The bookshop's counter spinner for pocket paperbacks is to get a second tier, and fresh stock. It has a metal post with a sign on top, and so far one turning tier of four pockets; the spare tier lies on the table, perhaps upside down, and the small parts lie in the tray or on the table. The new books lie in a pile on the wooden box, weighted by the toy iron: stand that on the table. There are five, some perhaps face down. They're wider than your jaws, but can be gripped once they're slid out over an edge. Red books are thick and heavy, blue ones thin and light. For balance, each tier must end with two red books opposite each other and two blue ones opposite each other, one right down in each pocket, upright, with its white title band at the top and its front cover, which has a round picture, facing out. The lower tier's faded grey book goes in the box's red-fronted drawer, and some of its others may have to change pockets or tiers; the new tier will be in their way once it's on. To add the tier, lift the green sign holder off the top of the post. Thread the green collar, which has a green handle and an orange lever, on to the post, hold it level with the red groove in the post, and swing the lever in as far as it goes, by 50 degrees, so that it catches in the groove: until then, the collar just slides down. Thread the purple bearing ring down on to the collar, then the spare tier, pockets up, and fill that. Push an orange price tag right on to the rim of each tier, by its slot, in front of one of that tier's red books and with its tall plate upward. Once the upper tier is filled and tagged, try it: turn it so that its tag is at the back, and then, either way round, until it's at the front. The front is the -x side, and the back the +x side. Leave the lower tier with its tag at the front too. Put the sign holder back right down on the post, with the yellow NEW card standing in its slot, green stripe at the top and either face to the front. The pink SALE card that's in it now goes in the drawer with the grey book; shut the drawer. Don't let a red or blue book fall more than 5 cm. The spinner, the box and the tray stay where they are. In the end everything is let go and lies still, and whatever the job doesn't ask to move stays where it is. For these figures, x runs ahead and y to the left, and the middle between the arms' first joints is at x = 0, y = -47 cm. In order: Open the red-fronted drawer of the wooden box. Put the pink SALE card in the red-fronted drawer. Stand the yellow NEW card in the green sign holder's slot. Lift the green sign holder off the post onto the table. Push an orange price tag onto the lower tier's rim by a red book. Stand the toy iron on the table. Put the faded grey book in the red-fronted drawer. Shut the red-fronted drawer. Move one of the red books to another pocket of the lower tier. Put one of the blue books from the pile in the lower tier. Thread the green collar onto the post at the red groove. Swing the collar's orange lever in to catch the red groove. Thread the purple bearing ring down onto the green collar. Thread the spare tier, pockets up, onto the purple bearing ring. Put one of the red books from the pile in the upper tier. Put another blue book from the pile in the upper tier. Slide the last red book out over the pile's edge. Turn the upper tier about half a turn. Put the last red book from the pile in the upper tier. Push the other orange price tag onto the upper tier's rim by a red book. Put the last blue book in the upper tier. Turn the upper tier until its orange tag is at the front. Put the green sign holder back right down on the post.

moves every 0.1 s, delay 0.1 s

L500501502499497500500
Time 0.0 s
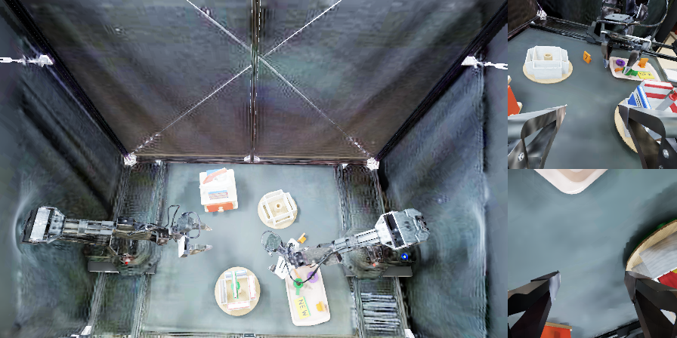C563 R525796297452587506452479415061 L467769314589546502489517598061

L501503504498494500500
L499506507497492503500
L500505507499492501500
L503501505500493497500
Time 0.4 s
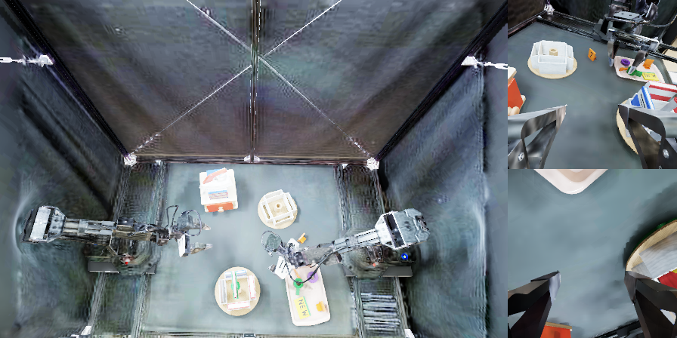C563 R525796297452587506452479415061 L466771315587548506481521596061

L505503507501490496500
L504508511501486497484
L503510514501484498484
L501511517499481499491
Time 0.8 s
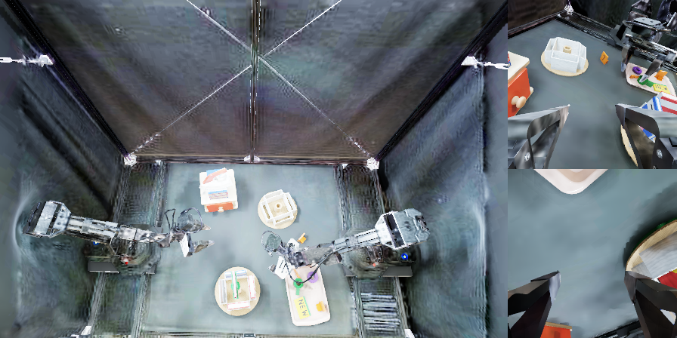C563 R525796297452587506452479415061 L467773318586547518467526591051

L500512519497479499500
L500512518496479500500
L500512518496479500500
L502509517496479499500
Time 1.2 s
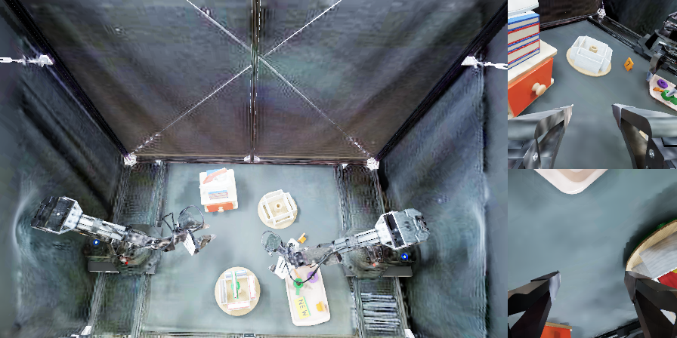C563 R525796297452587506452479415061 L466779324579550536446530578046

L504507517496479498500
L505506516495479498500
L505507516495479498500
L505507516496479498500
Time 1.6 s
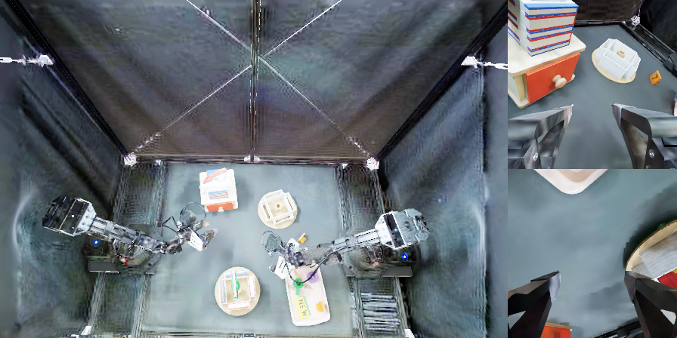C563 R525796297452587506452479415061 L466784329567553551427535559046

L505507516496479498500
L506506516496479498500
L505506516495479498500
L505506518495478498500
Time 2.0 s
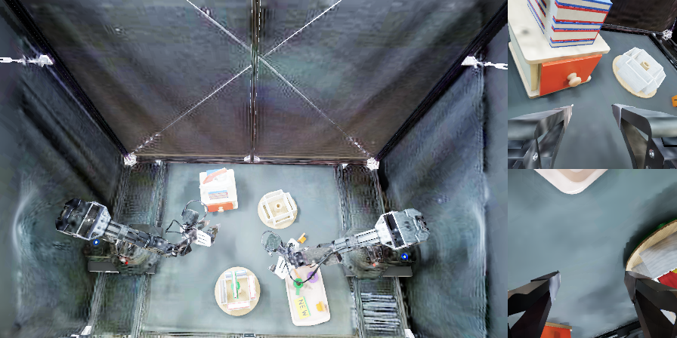C563 R525796297452587506452479415061 L467788333553557563415538537046

L504507519495477498500
L504503513498485498500
L503502512498487498500
L503502512498487498500
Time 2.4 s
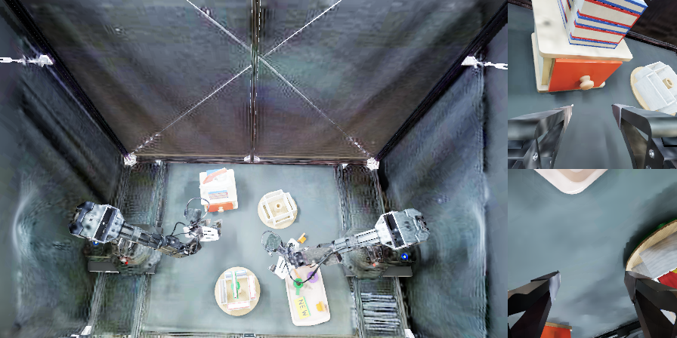C563 R525796297452587506452479415061 L468792338539560570410540516046

L503502514498486498500
L503499510499490498500
L503498509499491499500
L503499509499491499500
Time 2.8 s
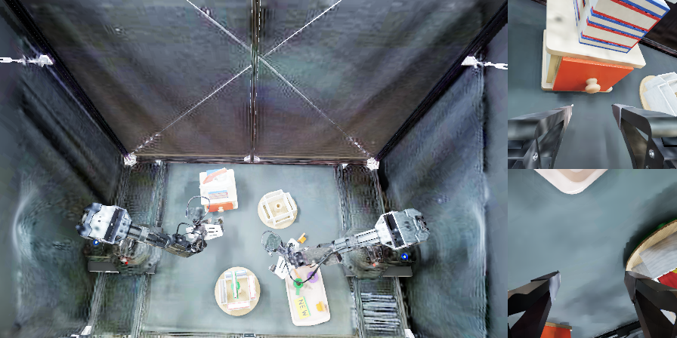C563 R525796297452587506452479415061 L468794340530563572409541503046

L503500510499490499500
L503500511499490499500
L503499510499491498500
L502497508500494498500
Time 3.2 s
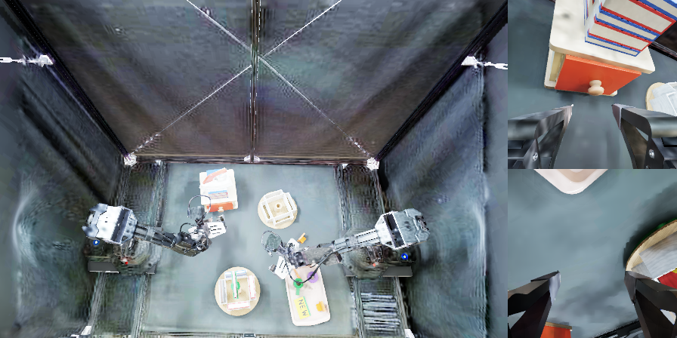C563 R525796297452587506452479415061 L468796342522565573409540492046

L502495505501497498500
L502494504
L502494504
L502494504
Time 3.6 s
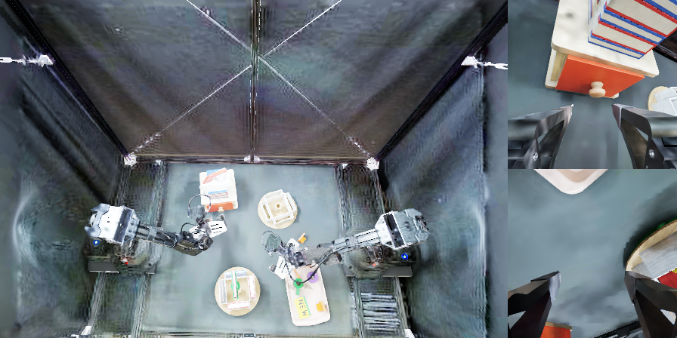C563 R525796297452587506452479415061 L468796343520565573409540489046

L502495504
L501496503
L501497501
L501498500
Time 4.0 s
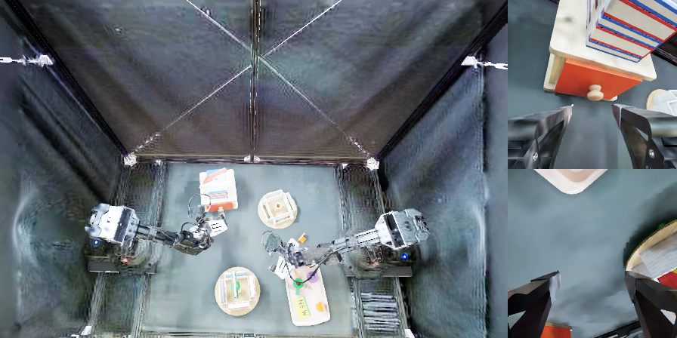C563 R525796297452587506452479415061 L469795344520564574410541489046

L501498500
hold
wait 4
L503504505
L505508510
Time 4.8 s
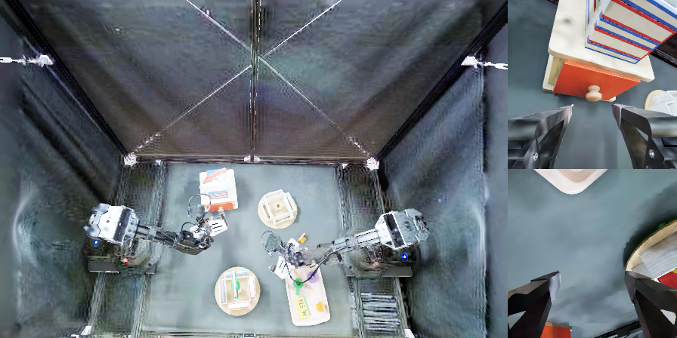C563 R525796297452587506452479415061 L469795344521564574410542489046

L504509510
L502510509
L502509507
L502510507
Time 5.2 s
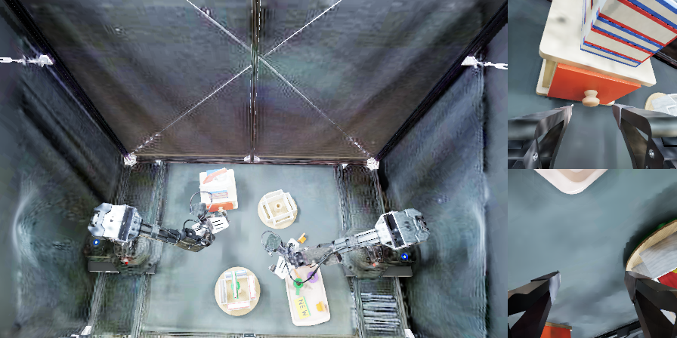C563 R525796297452587506452479415061 L471797347521564574410543489046

L502509507
L501507505
L502507504
L501508505
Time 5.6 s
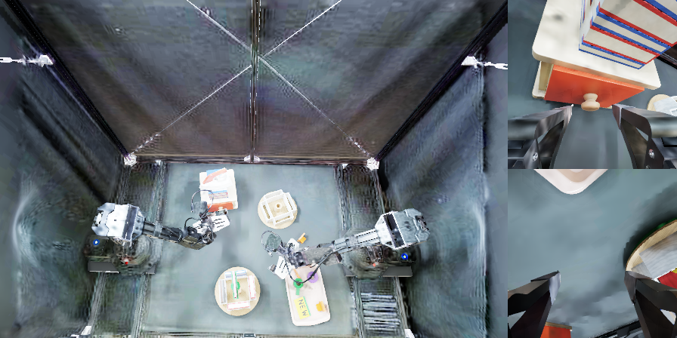C563 R525796297452587506452479415061 L471798349521564574410543489046

L501507505
L500506504
L500504501
L499504500
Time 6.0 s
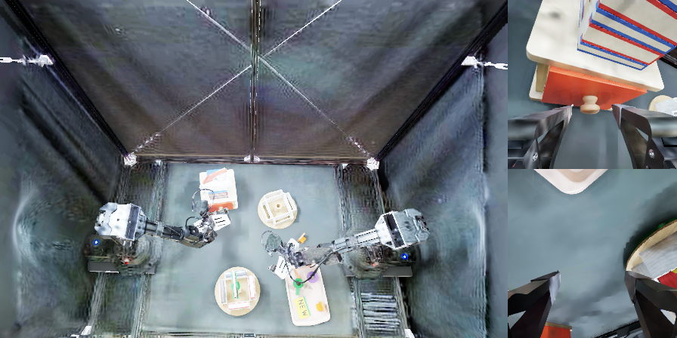C563 R525796297452587506452479415061 L472799350521564574410543489046

L499503500
L499504500499501501460
L499503500499501501460
L499502500500500501469
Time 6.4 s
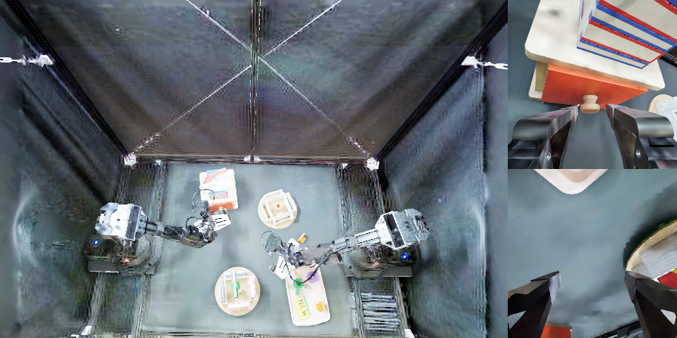C563 R525796297452587506452479415061 L472800350521564574410542489027

L498502500500500501478
L499501500500500501478
L499501499500500501478
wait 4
L501501489
L502501478
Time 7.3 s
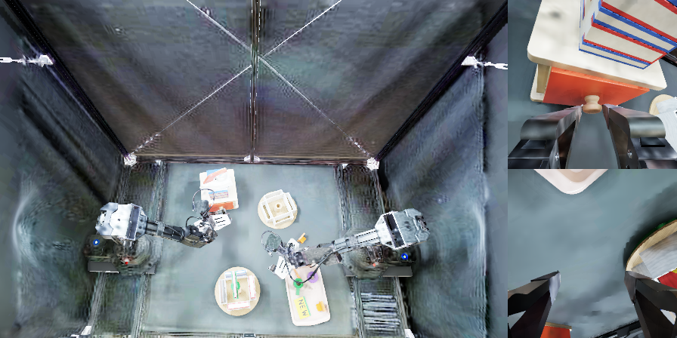C563 R525796297452587506452479415061 L472800350521564574410542489022

L503500469
L503501465
L502501477
L502501480
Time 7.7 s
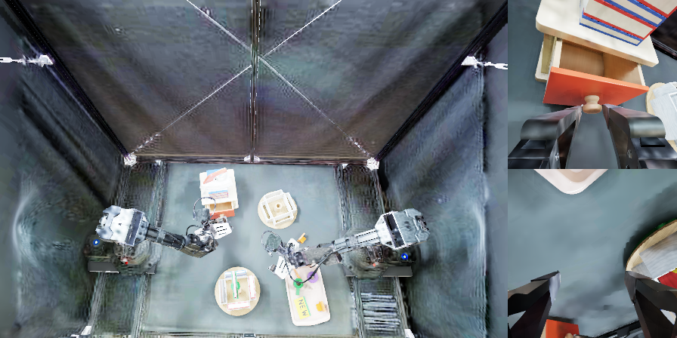C563 R525796297452587506452479415061 L473800341521564574409541490022

L502501481
L502501479
L501501485
L500501488
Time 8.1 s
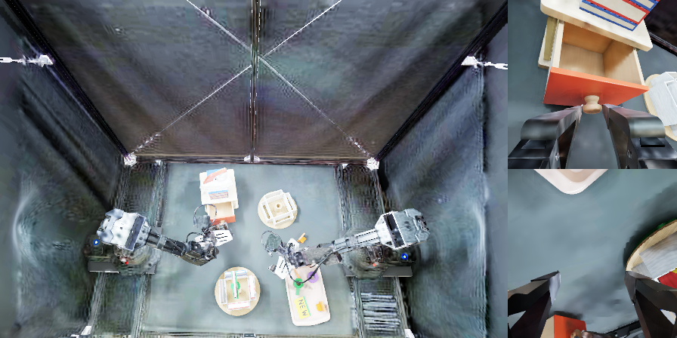C563 R525796297452587506452479415061 L474800335521564574409541490022

L500501488
L501500488
L500501489
L500501490
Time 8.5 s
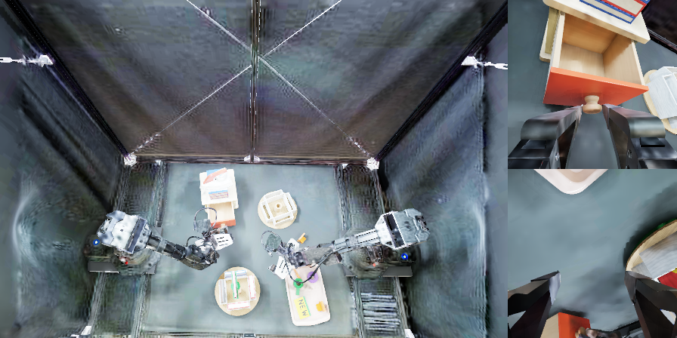C563 R525796297452587506452479415061 L475800331521564574409541490022

L500501490
L500500490
L500501492
L499501496
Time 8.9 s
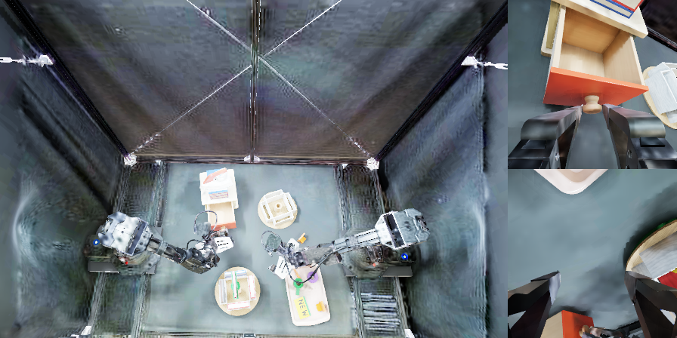C563 R525796297452587506452479415061 L475800329521564574409541490022

L499500498
hold
L499501498
L499501498
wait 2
L499500499499499499521
L499500499499499499521
L500500500499500499516
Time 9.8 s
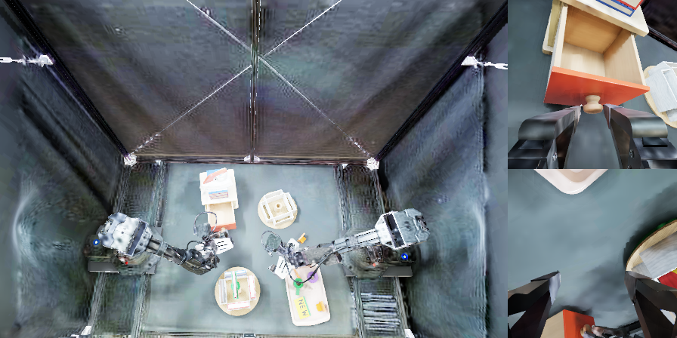C563 R525796297452587506452479415061 L475800328521564574409541490025

hold
L501498501
L500498501
L500498502
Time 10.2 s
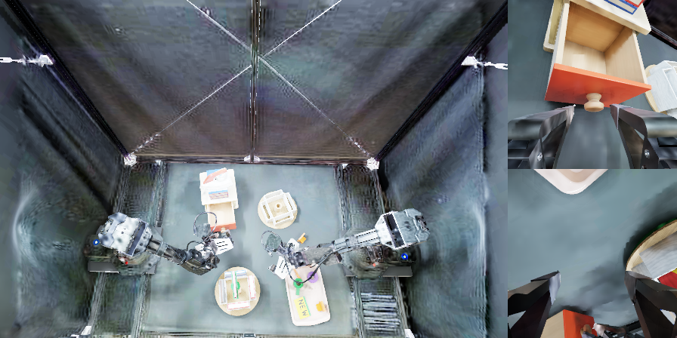C563 R525796297452587506452479415061 L475801327521565573410541489041

hold
hold
hold
hold
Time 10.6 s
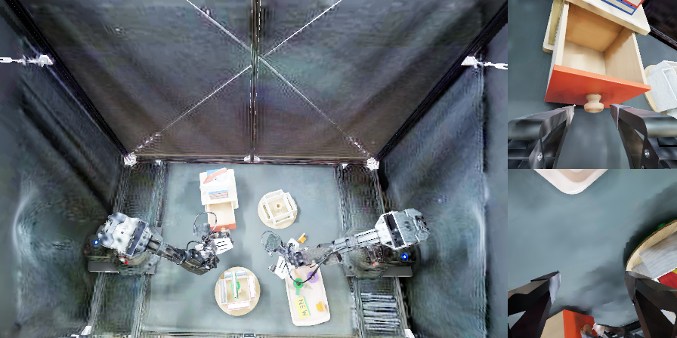C563 R525796297452587506452479415061 L475800327521565573410542489041

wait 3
R504501494501503500500 L497493491
R508501488501505499500 L494484482
R515500475503507499500 L495472482
R520499468505509498500 L498463487
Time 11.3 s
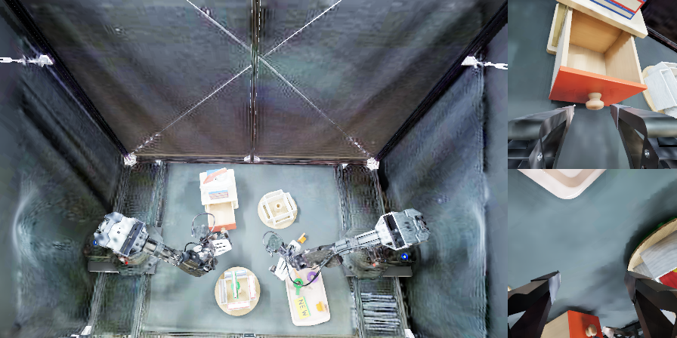C563 R527796295453588509446479419061 L473797325521565573410541489041

R516499474505506499500 L501469494
R516496474505507499500 L503473496494500500500
R516493472505511499500 L504474496489502500500
R517492469505510499500 L505474497487502499500
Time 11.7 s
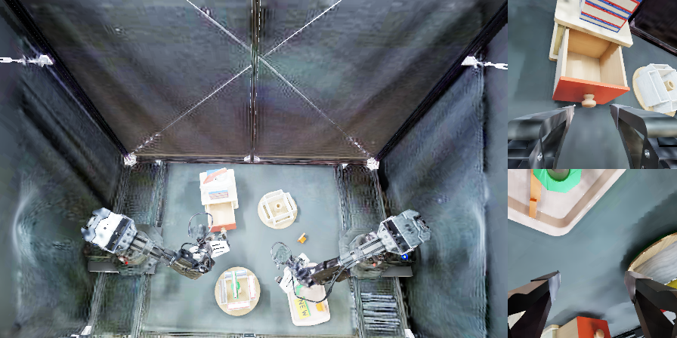C563 R533796286457588519435484425061 L472787322521567571409539490041

R518492466505510499500 L506474497486501499500
R518492467505512500500 L507473496485501500500
R517492468505512500500 L508474495485502500500
R519494466505512499500 L509473494484502499487
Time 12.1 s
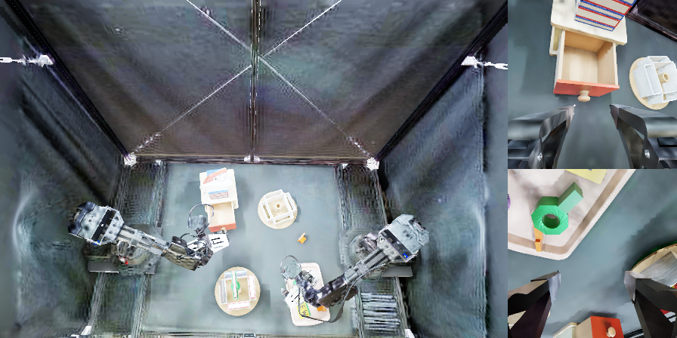C563 R540795275462588530424489435061 L473779321522578558407536487041

R520496465505513499500 L509472493484502499487
R519497467505512499500 L509473493485501499492
R519502467505512499500 L509472493485501500500
R520508467505513499500 L510472491484502500500
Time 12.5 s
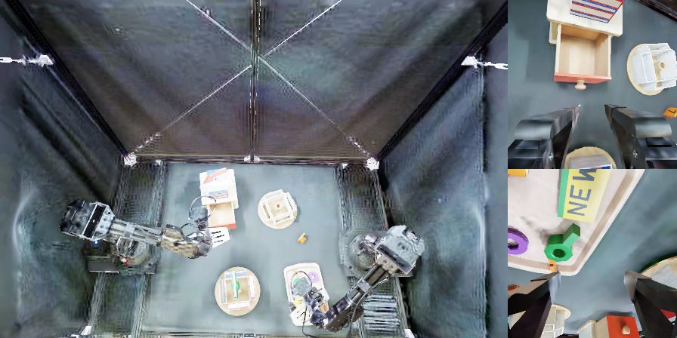C563 R547795264470586540415494448061 L474770318522588542406532484029

R518509470504512499500 L509473492486502499500
R515518475504512499500 L510472491485502499500
R511527481505513499500 L510471490484502500500
R509526485505512500500 L511473492485501499500
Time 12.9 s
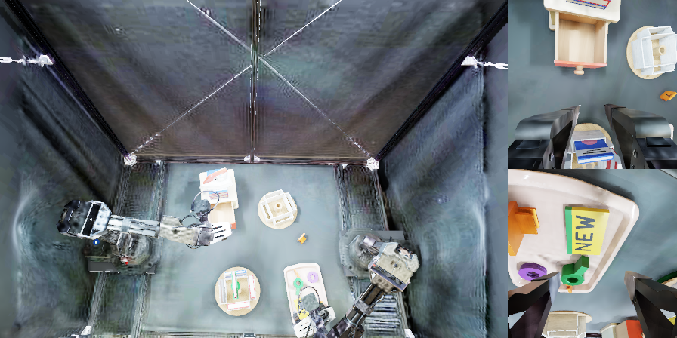C563 R553801255479584549407498463061 L475762315522594525405527483029

R506514490503507500500 L512470489483502499500
R503503494 L513467487481503500500
R501498496 L514465485479503501500
R500496497 L514464483478504501500
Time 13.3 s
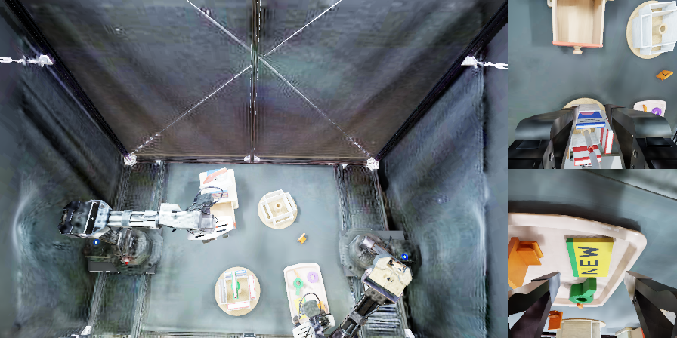C563 R555807252484583554404501471061 L478752311521598504404522481029

R500495497 L515465481477504501500
R500497498 L515466480477504501500
R500497498 L516466479478504501500
R499498499 L516466478478504501500
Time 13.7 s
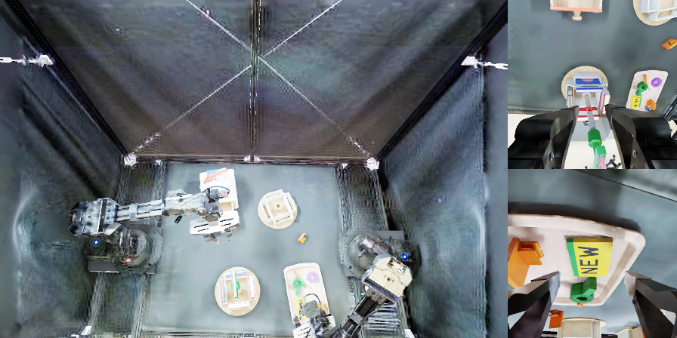C563 R555806252484583554404500471061 L481740305518596478403514481029

L516468475477505501500
L516470473477505501500
L511480482485503500500
L511485481486502500500
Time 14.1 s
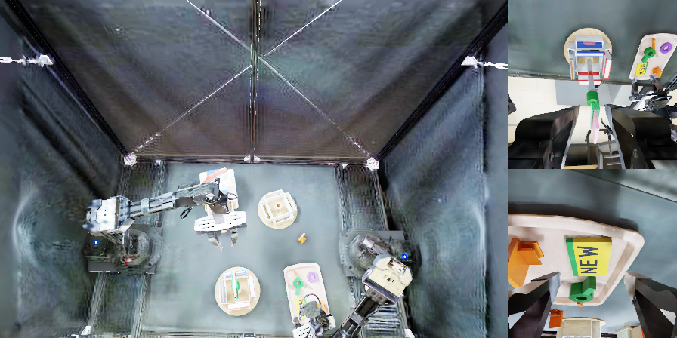C563 R555806252484583554404500471061 L485730296513588454401507485029

L511488480486502500500
L511490479486502500500
L509492486490501500500
L508495488492500499500
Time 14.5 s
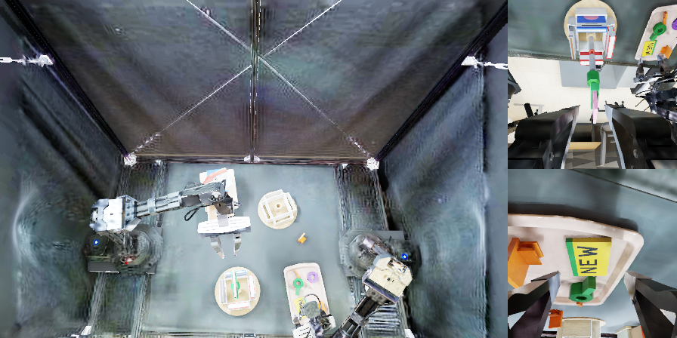C563 R555806252484583554404500471061 L487728290510580441401503487029

L507498488492500499500
L507501488492501500500
L506503488492501501500
L505503488493501500500
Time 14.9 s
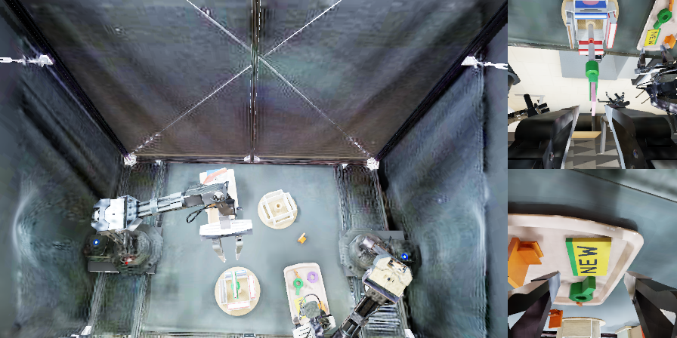C563 R555806252484583554404500471061 L488727287510576435401503487029

L504503489493501500500
L504503489493501500500
L504502489494501501500
L504501492495501501500
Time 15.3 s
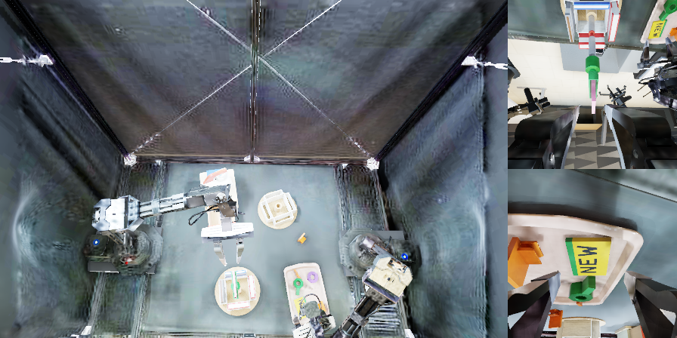C563 R555806252483583554404500471061 L489728285509572431401502488029

L504501495497501500500
L503500496
L503500497
L503499497
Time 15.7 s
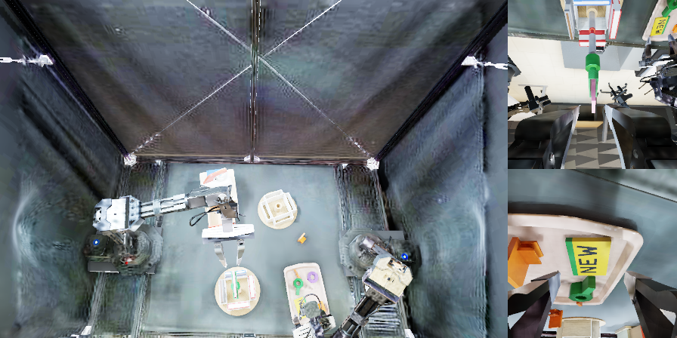C563 R554806252483583554404500471061 L489729284509571430401501489029

L503499496
L502499497
L502499498
hold
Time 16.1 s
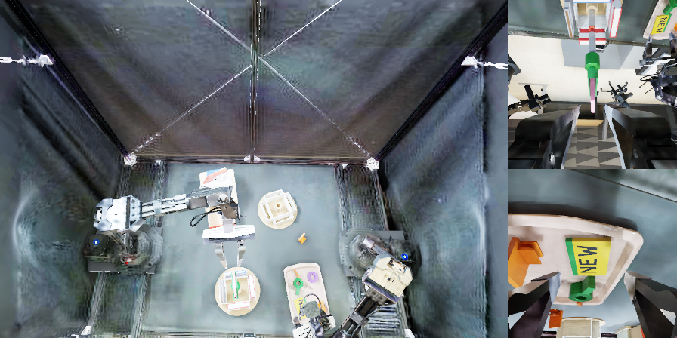C563 R554806252483583554404500471061 L489729283508570429401501489029

hold
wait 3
L501504495
L502508491
L501509490
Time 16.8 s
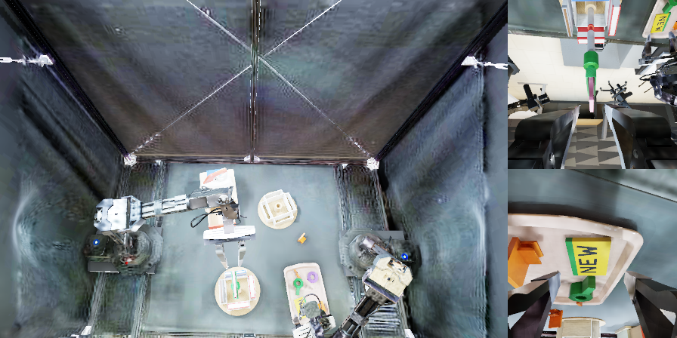C563 R554806252483583554404500471061 L490729282509569428401501489029

L500510491
L500511493
L499510494
L499509494
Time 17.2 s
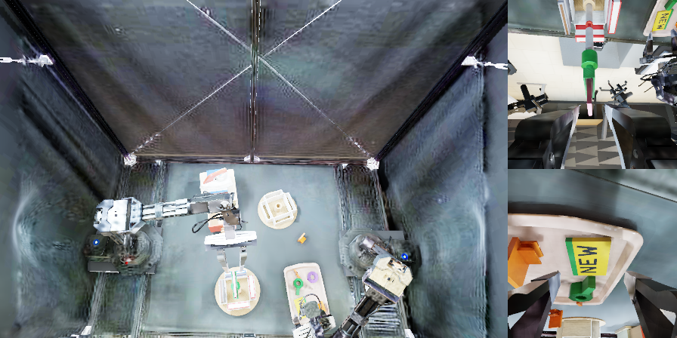C563 R554806252483583554404500471061 L491732279509569428401502489029

L498507496
L498507496
L498508495
L498507496
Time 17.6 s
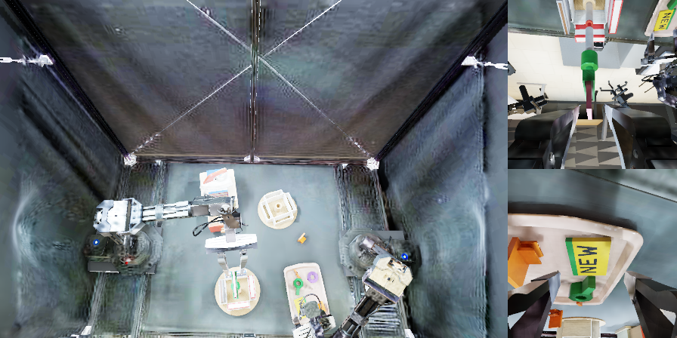C563 R554806252483583554404500471061 L491734277509569428401501489029

L498504498
L498503499
L497503501
L498502501
L497502501500499501471
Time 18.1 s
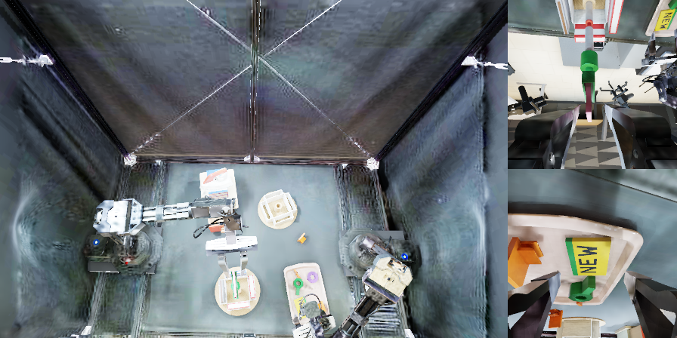C563 R554806252483583554404500471061 L491735276509569428401501489029

L498501501500500500471
L498499501500500500486
L498499500500500500495
L499498500500499500495
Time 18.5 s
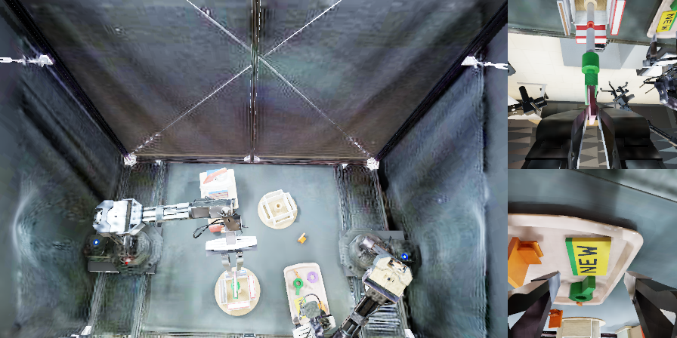C563 R554806252483583554404500471061 L491736276508569428401501489005

L500499500500499500495
hold
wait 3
L500488500
L500476501501499500495
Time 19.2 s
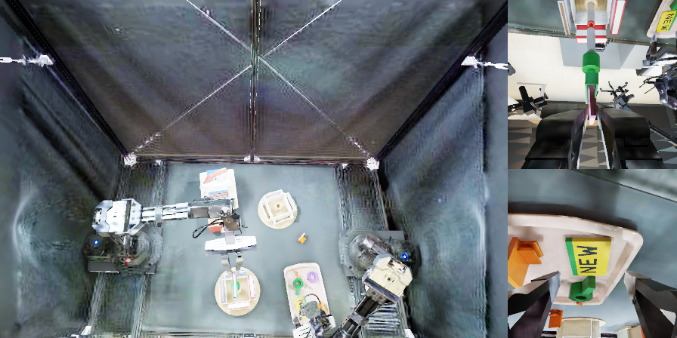C563 R554806252483583554404500471061 L490735276509569428401500488005

L498462507507495498495
L496457513513492498495
L490468524515491497495
L484481531515491497495
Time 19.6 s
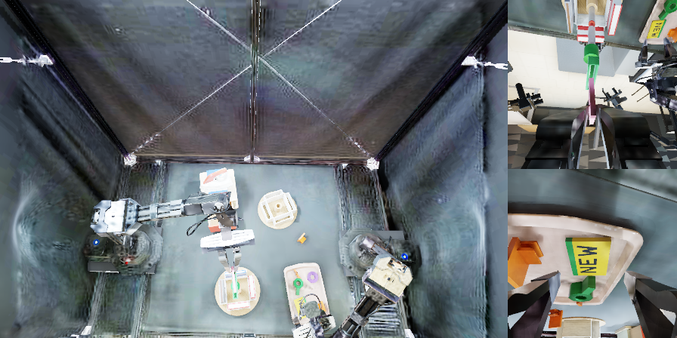C563 R554806252483583554404500471061 L489724279513576436402501481005

L486491531513491498495
L486503535513490499495
L486514537513490500495
L487517535512490500495
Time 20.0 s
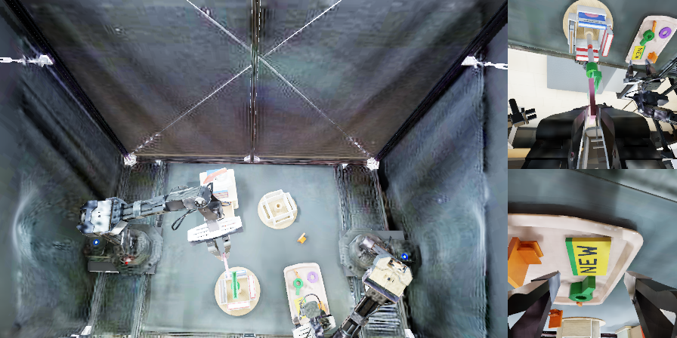C563 R554806252483583554404500471061 L483721289521584451404507472005

L488520534513490500495
L488524534514490500495
L489523532513491501495
L490526533513491501495
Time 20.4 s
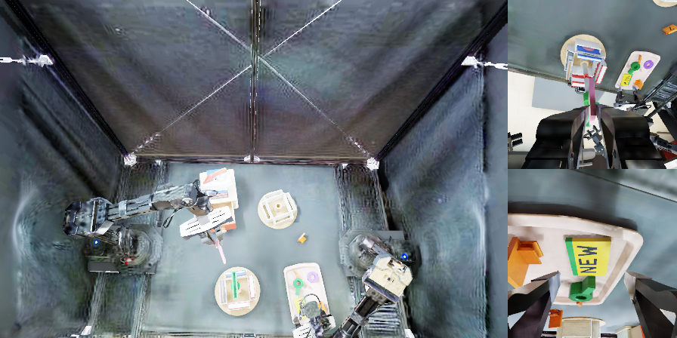C563 R554806252483583554404500471061 L478727299526590467408513462005

L490528534514490500495
L491528531513491500495
L491529531513490501495
L491531532513490501495
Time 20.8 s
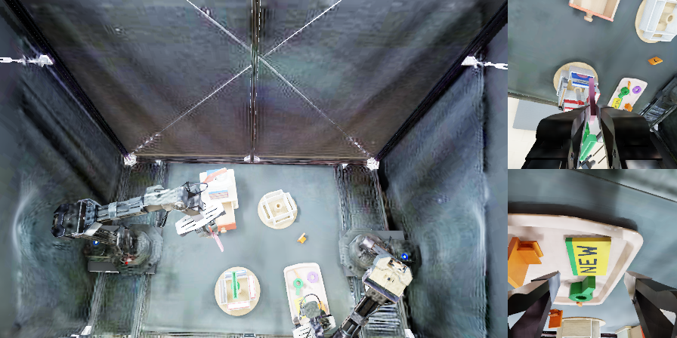C563 R554806252483583554404500471061 L473736309530594483413520455005

L493530529513491501495
L493531529513491501495
L493534529514491501495
L494532526513492501495
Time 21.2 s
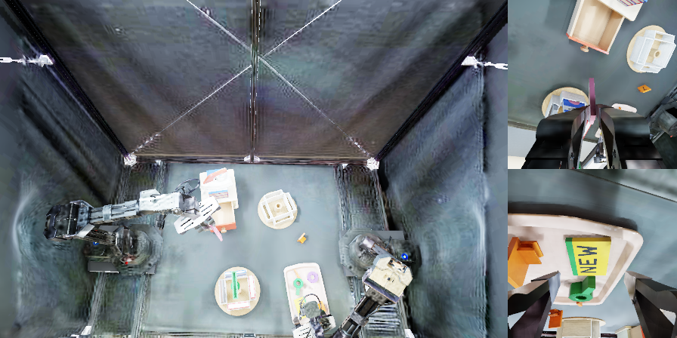C563 R554806252483583554404500471061 L470745319531595501419527448005

L495532525514492501495
L495536526515492501495
L496533523514493502495
L498534523514493502495
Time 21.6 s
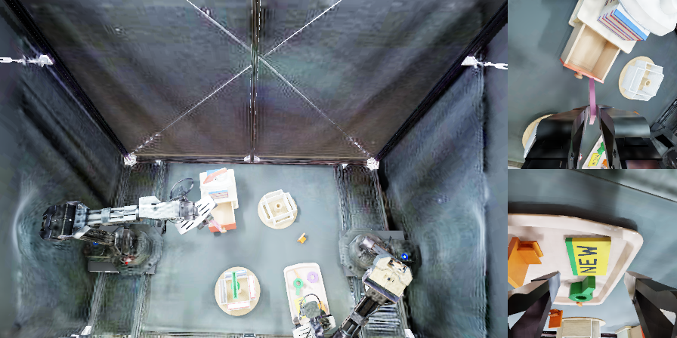C563 R554806252483583554404500471061 L467756327531593519426536442005

L500537523515493502495
L501537520514494502495
L503538519512495503495
L506540519512496503495
